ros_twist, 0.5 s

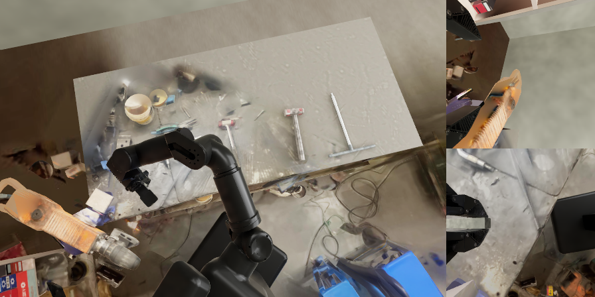R 458 -138 57, 1 3 -100, 18 98 3, 19. L 479 345 218, 94 -23 -26, -25 -97 -4, 103. Camera 111 -228 1279, 14 -19 -97, -80 -60 0

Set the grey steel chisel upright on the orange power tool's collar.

right_twist: {linear: {x: -0.035, y: 0.087, z: 0.168}, angular: {x: 0.70, y: 0.45, z: -0.47}}
right_gripper: {position: 0.000}
left_twist: {linear: {x: -0.013, y: -0.050, z: 0.025}, angular: {x: 0.05, y: -0.03, z: -0.27}}
left_gripper: {position: 0.093}
